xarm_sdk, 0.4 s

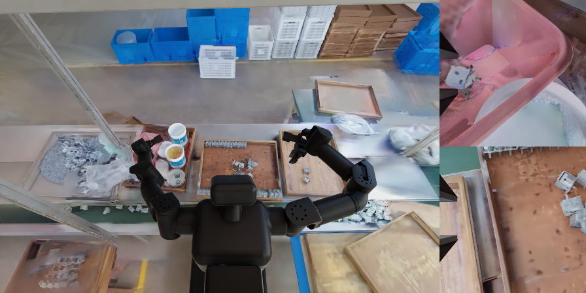R 423 -371 218, -11 24 -96, 96 -23 -16, 39. L 602 568 49, 46 21 -86, -68 -54 -49, 35. Camera -198 20 1274, 56 3 -83, 1 -100 -2
right.set_servo_cartesian([422.6, -371.4, 218.2, -170.5, -12.1, 74.6])
right.set_gripper_position(313)
left.set_servo_cartesian([602.4, 567.7, 49.0, -150.2, -5.9, -54.8])
left.set_gripper_position(283)

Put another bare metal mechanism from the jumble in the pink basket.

right.set_servo_cartesian([422.5, -371.2, 218.1, -170.4, -12.1, 74.6])
right.set_gripper_position(304)
left.set_servo_cartesian([596.1, 561.3, 77.5, -150.4, -6.0, -54.9])
